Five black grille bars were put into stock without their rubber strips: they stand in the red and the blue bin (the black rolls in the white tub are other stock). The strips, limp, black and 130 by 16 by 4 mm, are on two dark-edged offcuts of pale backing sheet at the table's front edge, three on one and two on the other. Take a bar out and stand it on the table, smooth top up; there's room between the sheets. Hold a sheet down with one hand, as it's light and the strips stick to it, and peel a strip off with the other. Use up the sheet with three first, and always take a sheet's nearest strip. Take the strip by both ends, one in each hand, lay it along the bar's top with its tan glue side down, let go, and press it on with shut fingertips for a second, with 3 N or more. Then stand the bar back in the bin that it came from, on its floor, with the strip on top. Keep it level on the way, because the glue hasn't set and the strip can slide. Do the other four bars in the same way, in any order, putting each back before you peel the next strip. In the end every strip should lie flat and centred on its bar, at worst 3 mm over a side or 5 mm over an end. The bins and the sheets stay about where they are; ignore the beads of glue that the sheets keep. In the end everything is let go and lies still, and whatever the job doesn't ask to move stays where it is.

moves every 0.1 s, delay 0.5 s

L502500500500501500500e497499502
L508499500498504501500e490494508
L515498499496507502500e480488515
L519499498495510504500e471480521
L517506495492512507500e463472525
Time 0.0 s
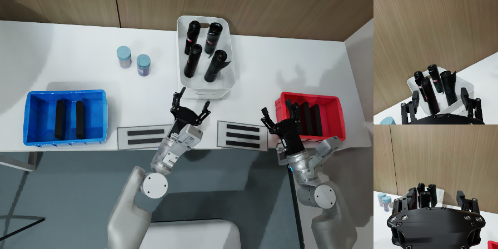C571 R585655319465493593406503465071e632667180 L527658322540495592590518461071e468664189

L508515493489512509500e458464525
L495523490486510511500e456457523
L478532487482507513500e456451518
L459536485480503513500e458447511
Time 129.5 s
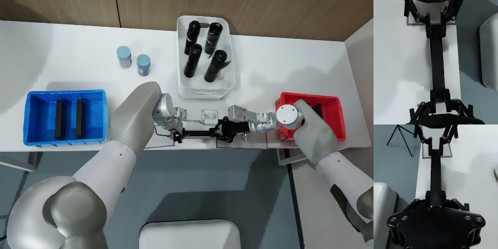C571 R550710311425566497505500400018e618627246 L525710309539592502505500400018e470612243

hold
hold
hold
hold
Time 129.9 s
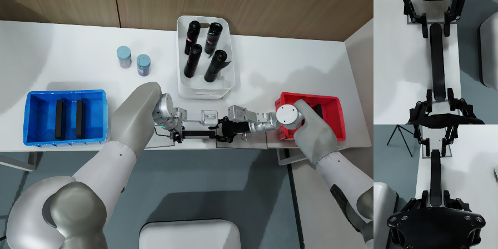C571 R550710311425566497505500400026e619626246 L525710309539592502505500400026e469611243

hold
R500493500 L498492500
R499486500 L495484500
R493486502501500497500 L491475500501498499500
R485492501501499494500 L489471498502495498500
R478496498501499492474 L491477496504488496513
R474499498501499491474 L494485493506482493513
R473500498501499491484 L496491488506479492509
R474500499501499491500 L496494486506478492500
R483502500501499494500 L497495485506479492500
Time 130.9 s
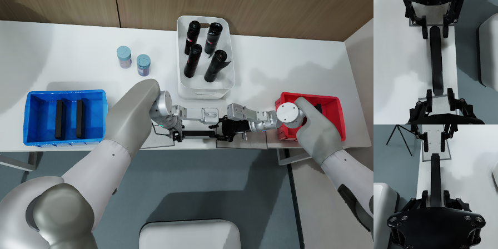C571 R549706311427568497504500400026e620624247 L523703308540592503507500400026e465608242

R490505501501499497500 L497496484505479492500
R498508502 L497496485505478491500
R498509499 L498497485506478491500
R499507499 L498497484506478492500
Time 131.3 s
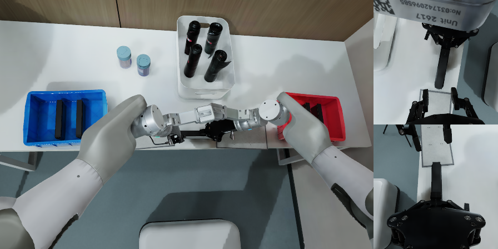C571 R538707310438578496505499400000e614620248 L522695307545585527538509408039e448607231

R499506498 L499497484505479492500
R499504499 L499496485506479491500
R500503498 L498497485506478491500
R500503498 L499498484505478492500
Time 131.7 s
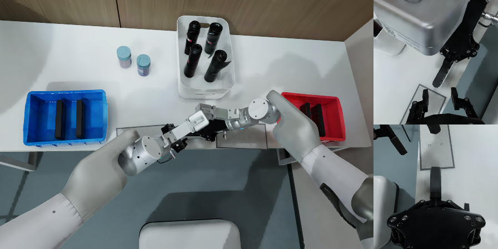C571 R536709310440580497505500400000e608621249 L521692303543576549567511426039e439612220

R500503498 L500497484505479492500
R500503498 L503498486504484493500
R500503498 L503500489503487494500
R500503498 L502501494502493497500
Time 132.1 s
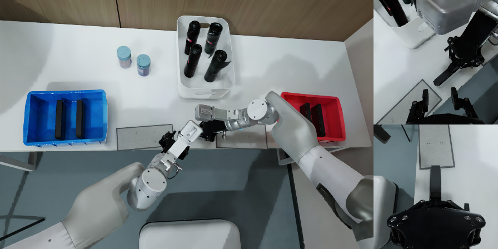C571 R535710311439579497505500400000e607622248 L519689298532565569588507453039e435618213

R500503498 L503502496
R500503498
R500503498
R500503498
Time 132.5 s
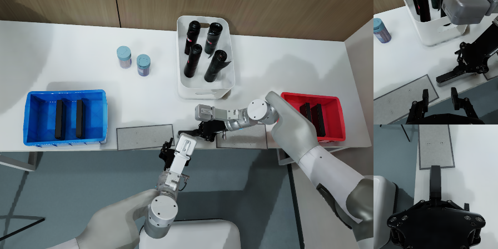C571 R535710311439579497505500400000e607622248 L518687295519558579597502476039e436623211

R500503498
R500503498
R500503498
R500503498
R500503498
R500503498
R500503498
R500498500
R501493502
R506492501
R510492502
R513494502501501500540
R513494501501501500540
R510502500500500500534
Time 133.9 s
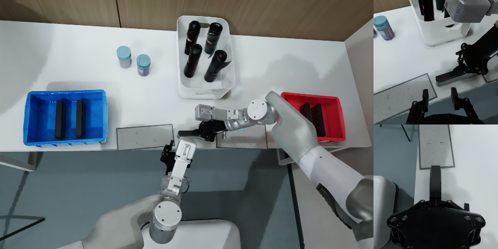C571 R536710310440580496506499400000e608621248 L519688293517557580598500479039e437625211

R506511500500500500514
R502516499
R500516500
R499509500500500500468
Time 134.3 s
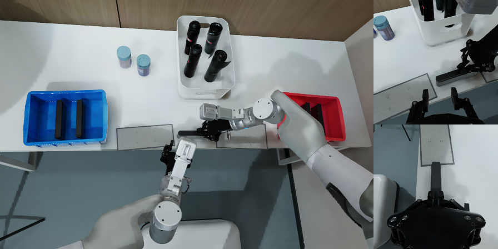C571 R539708310440580497505500400018e612620249 L519688293517557580598500479039e437625211

R499503499500500500468
R499500500501500500478
R500500501501500500490
R500500501500500500490
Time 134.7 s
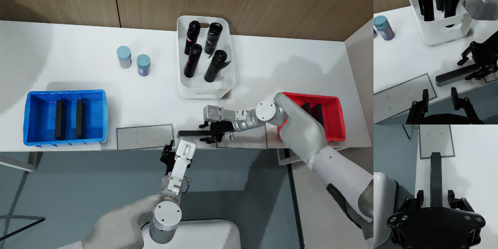C571 R542711311440580497505500400042e613621248 L519688293517557580598500479039e437625211

R501500501500500500490
hold
hold
hold
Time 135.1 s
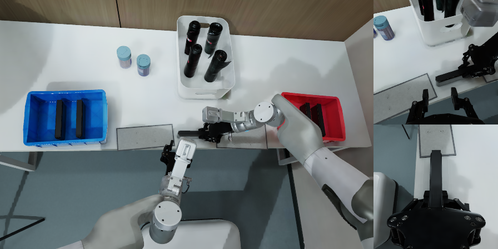C571 R541713310439580497505500400021e611623248 L519688293517557580598500479039e437625211

hold
R501492500
R501485500
R506474503
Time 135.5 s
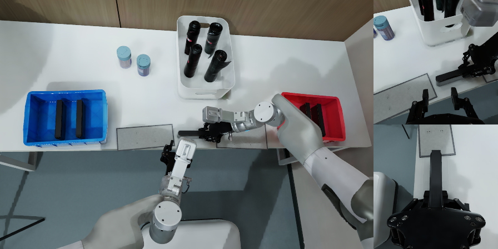C571 R542713311440580497505500400020e611623248 L519688293517557580598500479039e437625211

R510469503500501500490
R524471505500508500490
R534477504501514500490
R546483503500519500490
R548484502500522501490
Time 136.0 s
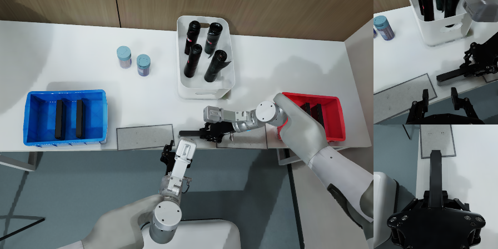C571 R543709310440580497505500400020e617619248 L519688293517557580598500479039e437625211

R550486502500523501490
R549486502500522501490
R548486502500522500490
R549486503500523500490
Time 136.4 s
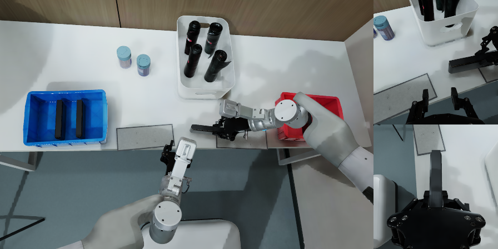C571 R554701311441580506490500401020e632612246 L519688293517557580598500479039e437625211

R548488504500523501490
R548491505500523501490
R546494506500523500490
R545494508500524500490
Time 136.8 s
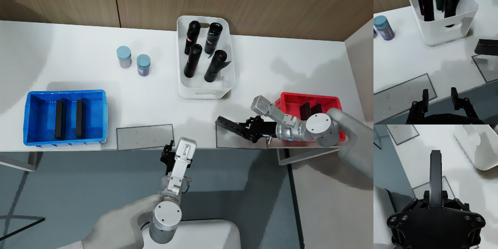C571 R575696312446580525458500409020e652608236 L519688293517557580598500479039e437625211

R544496509500524500490
R543498511500524500490
R542500512500524501490
R541500514500524501490
